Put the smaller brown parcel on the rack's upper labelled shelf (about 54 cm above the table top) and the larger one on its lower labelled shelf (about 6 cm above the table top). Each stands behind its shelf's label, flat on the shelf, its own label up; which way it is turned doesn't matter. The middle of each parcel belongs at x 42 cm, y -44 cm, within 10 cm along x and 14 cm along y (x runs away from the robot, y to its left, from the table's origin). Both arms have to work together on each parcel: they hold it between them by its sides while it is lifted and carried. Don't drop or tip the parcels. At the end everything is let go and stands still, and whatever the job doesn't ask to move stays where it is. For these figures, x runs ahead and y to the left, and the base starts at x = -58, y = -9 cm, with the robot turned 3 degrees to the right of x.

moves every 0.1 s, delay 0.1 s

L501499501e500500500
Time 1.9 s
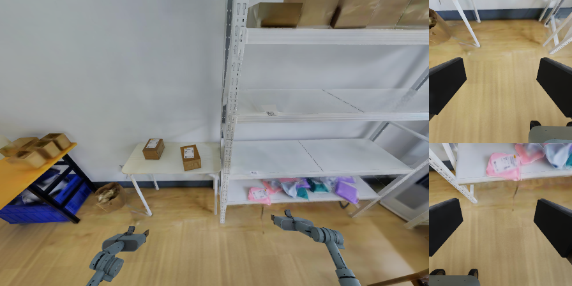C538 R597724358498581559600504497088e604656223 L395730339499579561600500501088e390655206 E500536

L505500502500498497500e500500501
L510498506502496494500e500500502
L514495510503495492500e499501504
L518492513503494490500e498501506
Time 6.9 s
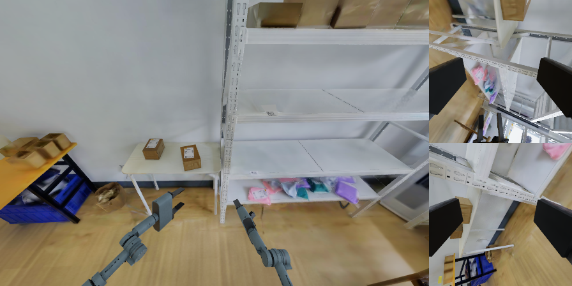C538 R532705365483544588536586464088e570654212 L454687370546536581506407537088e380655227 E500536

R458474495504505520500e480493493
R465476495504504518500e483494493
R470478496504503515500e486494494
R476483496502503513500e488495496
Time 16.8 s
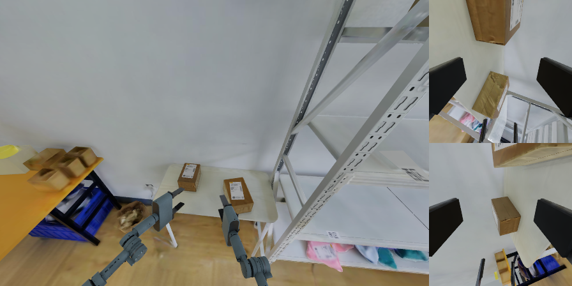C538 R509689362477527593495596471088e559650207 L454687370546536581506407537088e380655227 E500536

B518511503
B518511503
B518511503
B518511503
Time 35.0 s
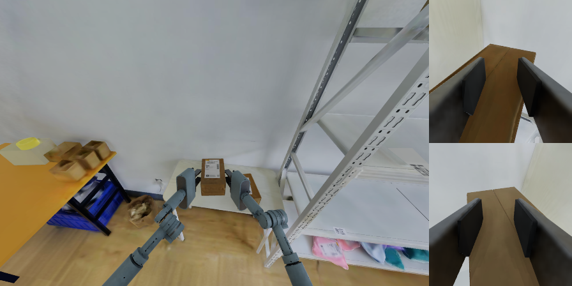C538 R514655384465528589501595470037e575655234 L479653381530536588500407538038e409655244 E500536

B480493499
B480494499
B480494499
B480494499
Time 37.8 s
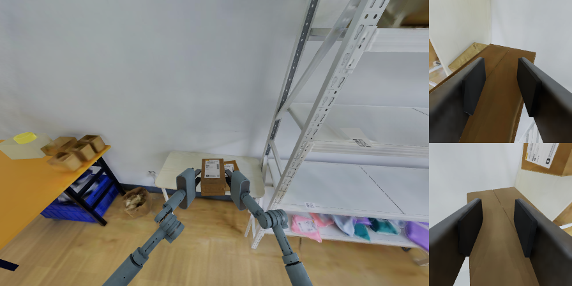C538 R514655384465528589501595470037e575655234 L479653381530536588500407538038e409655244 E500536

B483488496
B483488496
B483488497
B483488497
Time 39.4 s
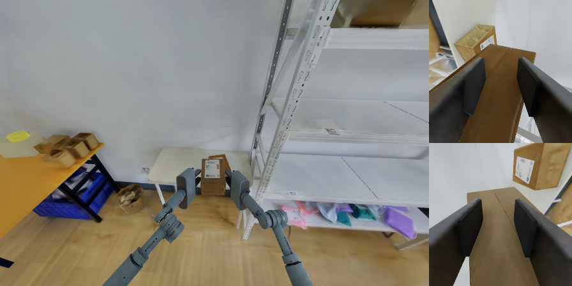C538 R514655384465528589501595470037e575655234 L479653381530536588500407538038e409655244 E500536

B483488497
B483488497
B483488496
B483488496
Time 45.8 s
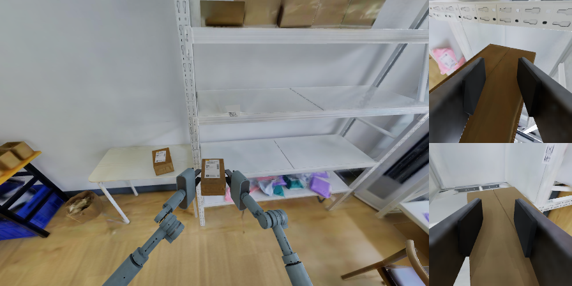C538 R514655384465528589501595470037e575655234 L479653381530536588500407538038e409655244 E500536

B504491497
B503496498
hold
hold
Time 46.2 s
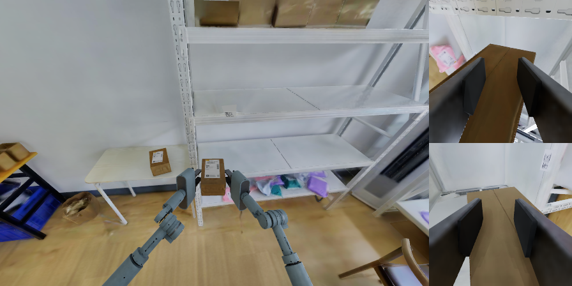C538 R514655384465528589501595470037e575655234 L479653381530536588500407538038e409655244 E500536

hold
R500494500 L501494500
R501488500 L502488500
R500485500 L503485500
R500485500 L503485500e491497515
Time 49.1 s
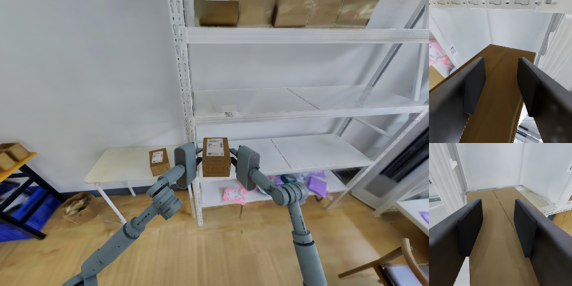C538 R518618384465529589501595470037e574651251 L483616382530536588499408538038e406645271 E500536

R500485500e506497514 L502486500
R501485500 L503485500
R500488500 L503487499
R500487500 L502488499
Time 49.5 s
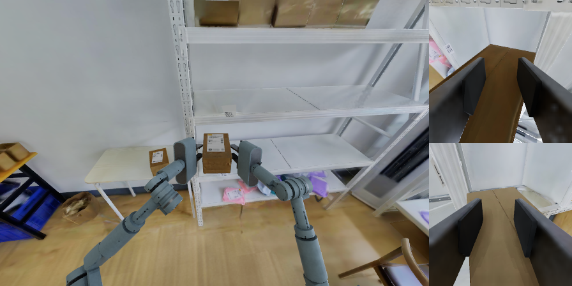C538 R518612384465529589501595470037e575650256 L483610382530536588499408538038e407642276 E500536

R500486499 L502487500e499491513
R500485500e504495513 L503485500e499490515
R500485500e505495515 L503484500
R500484500 L503485500
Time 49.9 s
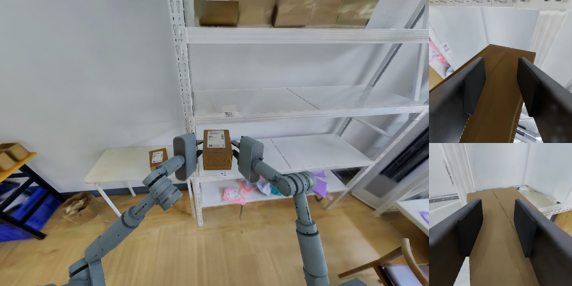C538 R519607384465529589501595470037e575648260 L484605382530536588499408538038e408639280 E500536

R500484500 L502485500
R500484500 L502485499
R500488499 L503488499e498490512
R500488499 L503488500e497489514
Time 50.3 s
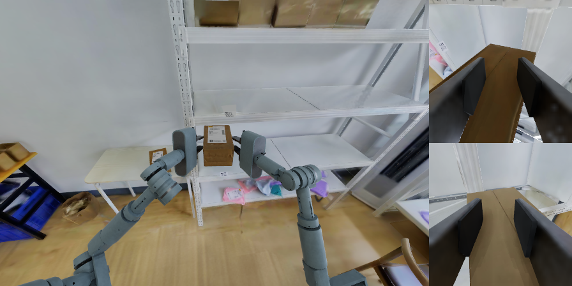C538 R519601384465529589501595470037e575646264 L484599381530536588499408538038e409636283 E500536

R500486500e503494514 L502486500
R499484500e503493515 L502485500
R500485500 L502485500
R500485500 L502485500
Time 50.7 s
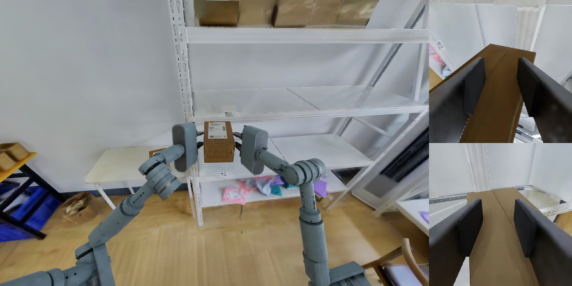C538 R520595384465529589501595470037e575644269 L485594382530536588499408538038e409632288 E500536

R500484499 L503485500e500487514
R500487499 L502487500e497487513
R500487500 L502487500
R500486500 L502487499
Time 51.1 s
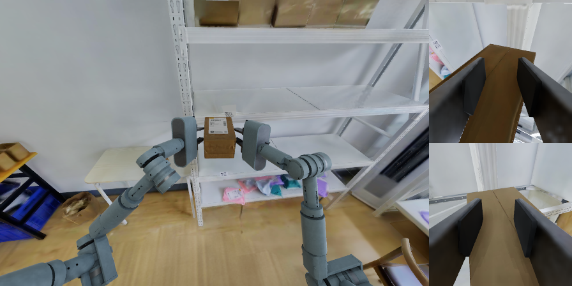C538 R520590384465529589500595470037e574641273 L485588382530536588499407538038e410628293 E500536

R500485500 L502485499
R500484499 L503485500e500486513
R500484499 L503485500e499485513
R500484500 L502485500
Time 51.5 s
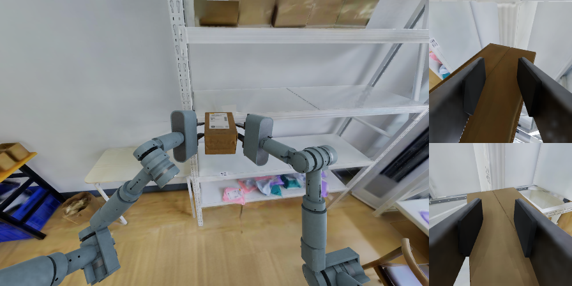C538 R521584384465529589500595470037e572638277 L486582381530536588499407538038e411624296 E500536

R500485500 L502485500
R500488500 L502488500
R499488499 L502488500
R499486499 L502487500
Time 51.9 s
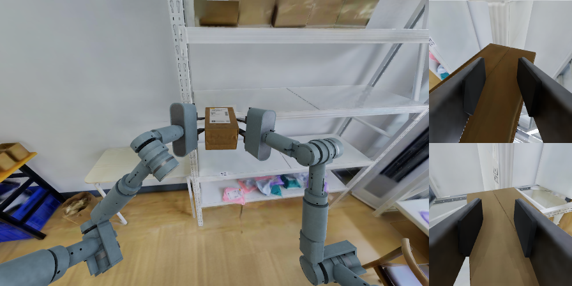C538 R521578384465528589500595470037e571634281 L486576382530536588498407538038e412619300 E500536

R500485500 L503485499
R500485500 L503485499e502486510
R500485500 L502485500e501486510
R500485499 L502485500
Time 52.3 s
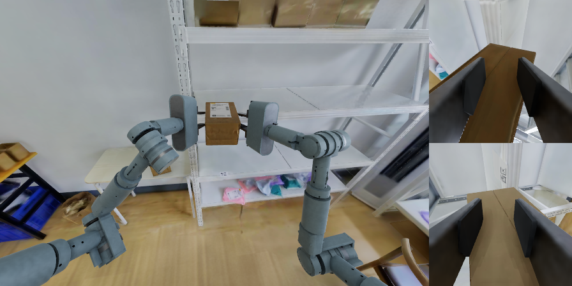C538 R522572384465528589500595470037e569631285 L487570381530536588499407538038e414615303 E500536

R500484499e491489508 L502485500
R500488500e491491505 L502488500
R498494500 L502494499
R498498499 L501499499
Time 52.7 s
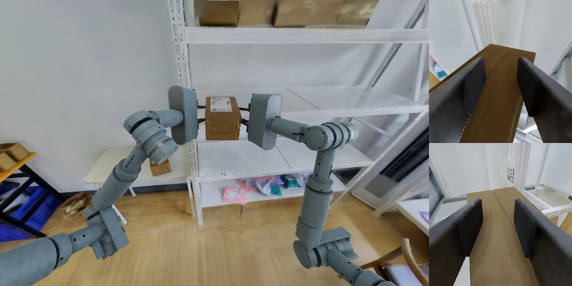C538 R522567384465528589500595470037e567627288 L487565382530536588498407538038e415611305 E500536

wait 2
B507498499
B511497498
B515496497
B517496497
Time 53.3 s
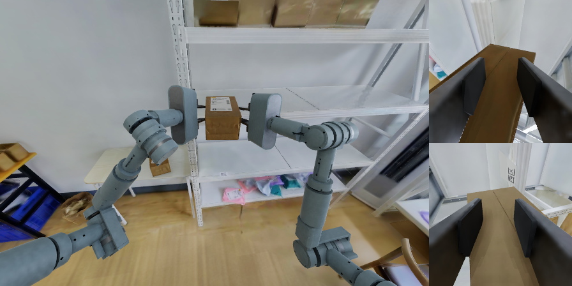C538 R522567384465528589500595470037e566627288 L487565382530536588498407538038e415611305 E500536

B518496497
B518496497
B519495497
B519495498
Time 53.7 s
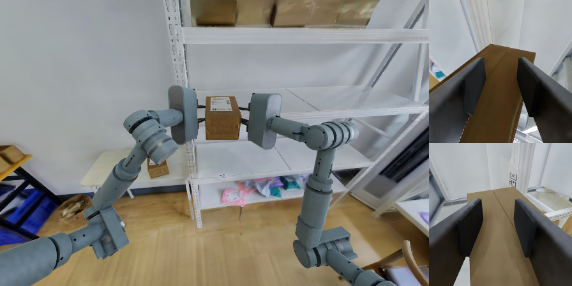C538 R522567384465528589500595470037e566627288 L487565382530536588498407538038e415611305 E500536

B520495498
B520495499
B520495499
B520495499
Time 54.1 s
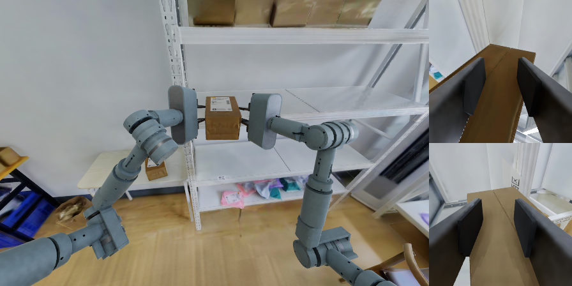C538 R522567384465528589500595470037e566627288 L487565382530536588498407538038e415611305 E500536

B520495499
B519496498
B519496498
B519496499
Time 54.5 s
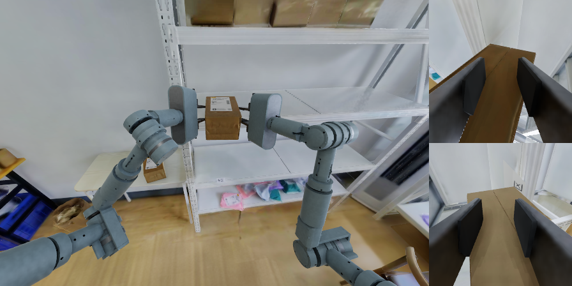C538 R522567384465528589500595470037e566627288 L487565382530536588498407538038e415611305 E500536

B520495499
B520495499
B520495498
B520495498
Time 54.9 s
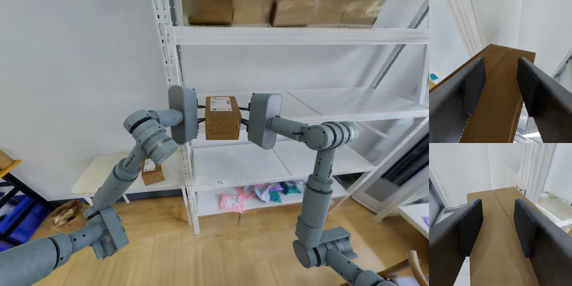C538 R522567384465528589500595470037e566627288 L487565382530536588498407538038e415611305 E500536

B520495499
B520495499
B520496499
B520496499
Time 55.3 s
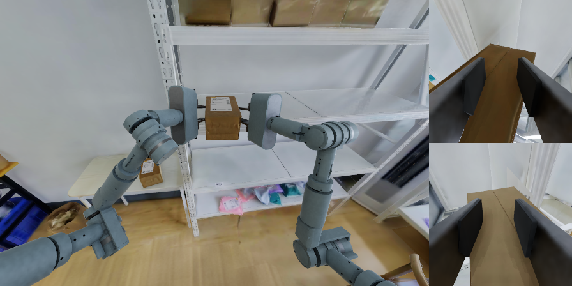C538 R522567384465528589500595470037e566627288 L487565382530536588498407538038e415611305 E500536

B520496499
B520495499
B520495499
B520495499
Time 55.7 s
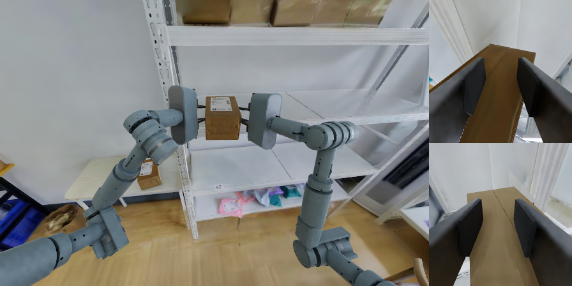C538 R522567384465528589500595470037e566627288 L487565382530536588498407538038e415611305 E500536

B519495499
B519496499
B519496499
B520496499
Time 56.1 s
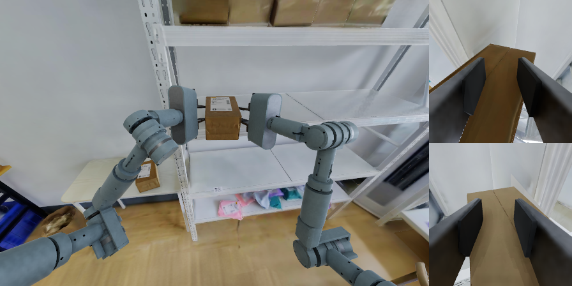C538 R522567384465528589500595470037e566627288 L487565382530536588498407538038e416611305 E500536

B520496499
B520495499
B520495499
B520495499
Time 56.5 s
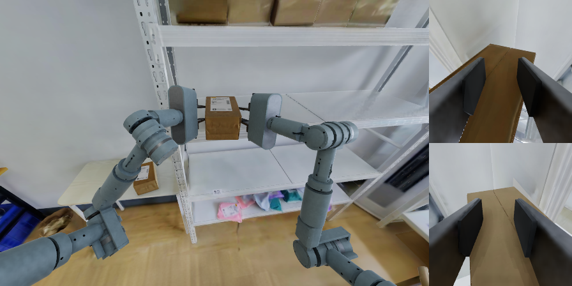C538 R522567384465528589500595470037e566627288 L487565382530536588498407538038e415611305 E500536

B520495499
B520496499
B520496499
B520496499
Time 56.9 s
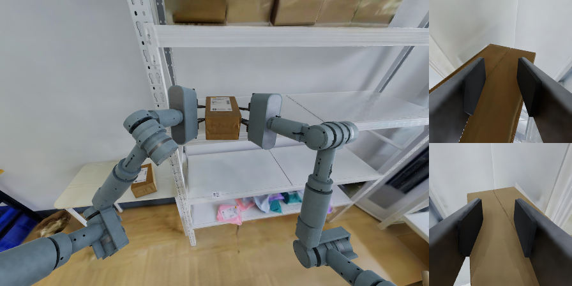C538 R522567384465528589500595470037e567627288 L487565382530536588498407538038e416611305 E500536

B520495499
B520495499
B520495499
B520496499
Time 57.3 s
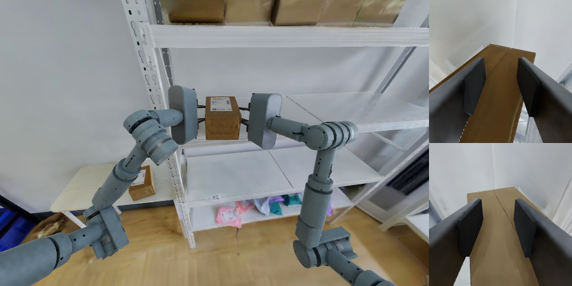C538 R522567384465528589500595470037e566627288 L487565382530536588498407538038e415611305 E500536

B520496499
B520496499
B520495499
B520495499
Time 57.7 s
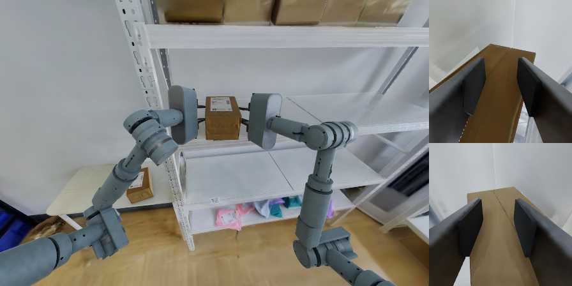C538 R522567384465528589500595470037e567627288 L487565382530536588498407538038e416611305 E500536

B520495499
B521496498
B521496498
B521496499
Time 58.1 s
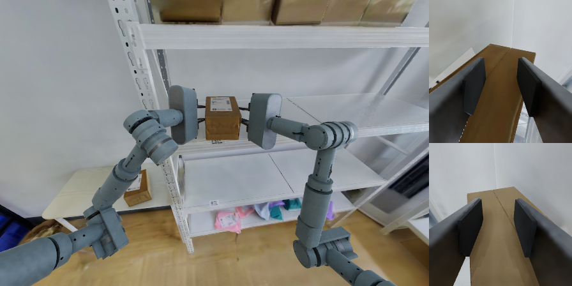C538 R522567384465528589500595470037e566627288 L487565382530536588498407538038e415611305 E500536

B521496499
B520495499
B520495499
B520495499
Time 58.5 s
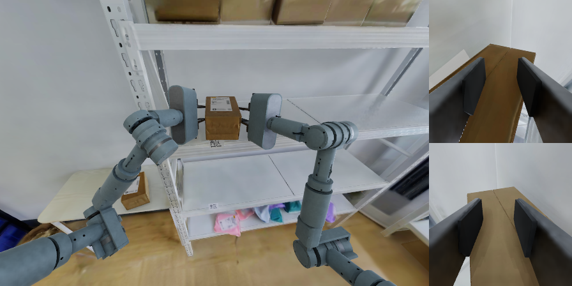C538 R522567384465528589500595470037e566627288 L487565382530536588498407538038e415611305 E500536

B520496499
B521496499
B521496499
B521496499
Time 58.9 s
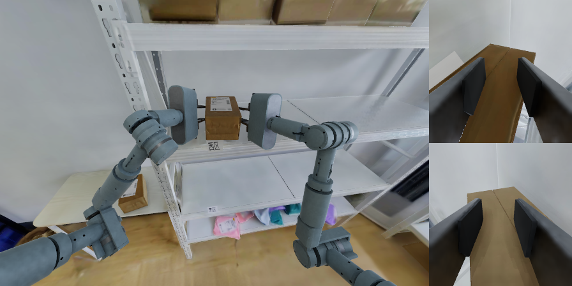C538 R522567384465528589500595470037e567627288 L487565382530536588498407538038e416611305 E500536

B521495499
B520495499
B520495499
B520496499
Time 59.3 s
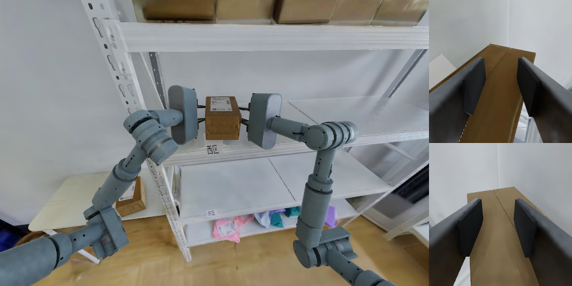C538 R522567384465528589500595470037e566627288 L487565382530536588498407538038e415611305 E500536

B520496499
B516497499
B511497500
B506498500
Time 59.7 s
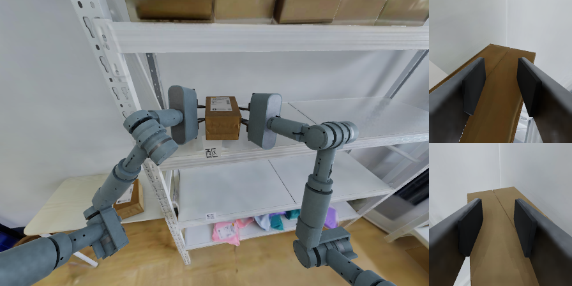C538 R522567384465528589500595470037e566627287 L487565382530536588498407538038e415611305 E500536

hold
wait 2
R500503500 L502503500
R501506500 L503506500
R501506499 L503507499
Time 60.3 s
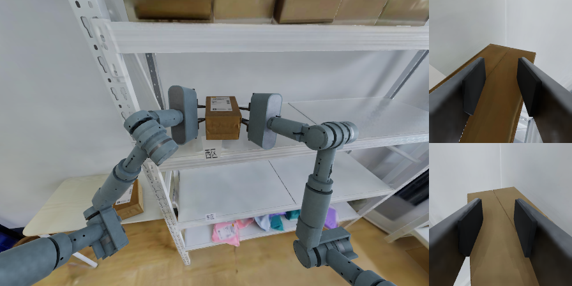C538 R522567385465528590500596470037e567627287 L487565382530535589498407537038e415611305 E500536

R500506499 L503506499
R500505500 L502505500
R500505500 L502505500
R500504499 L502505499
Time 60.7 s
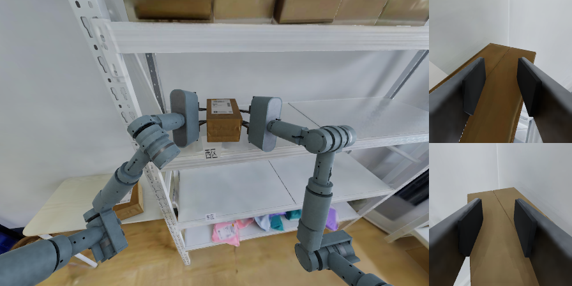C538 R523569385465528590500595470037e568629286 L488568382530535589498407537038e415613304 E500536

R500504499 L502505499
R500503499 L502504500
R499503499 L502503500
R499503499 L502503500
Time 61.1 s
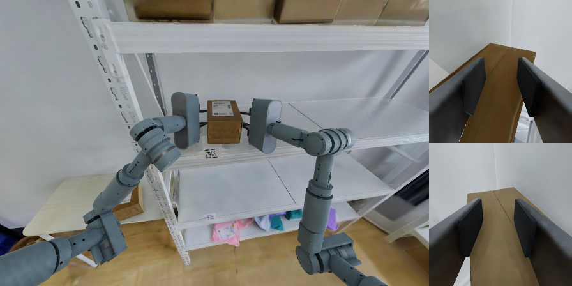C538 R523571385465528590500595470037e568630285 L488569382530535589499407537038e415614303 E500536

R499503499 L502503500
R500502500 L502503499
R500502500 L502503499
R499503499 L502503500
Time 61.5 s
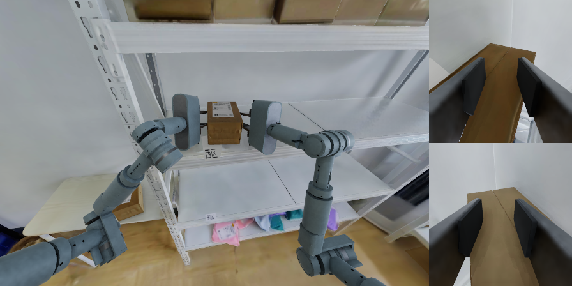C538 R524572385465528590500595470037e569631284 L489571382530535589499407537038e415614303 E500536

R499503499 L501504500
R500503499 L501504499
R499502499 L502503499
R499502500 L502503499
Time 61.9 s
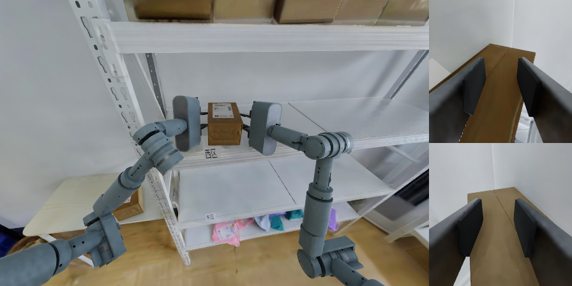C538 R524573385465528590500595470037e569632283 L489572382530535589498407537038e414615302 E500536

R499502500 L502503500
L502501500
L501501499
hold
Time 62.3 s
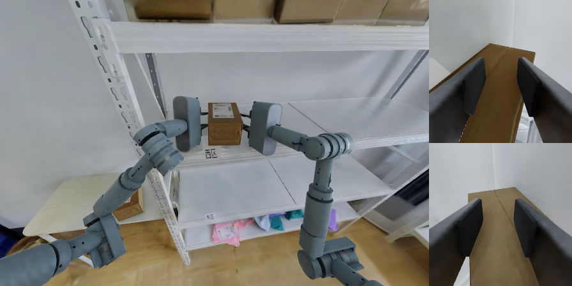C538 R524573385465527590500596471037e570632283 L489572382530535589498407537038e414616302 E500536

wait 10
R504500499 L497501499
R508499499 L494500499
R509499500 L493500500
R508499500 L493500500
R508499500 L494500500
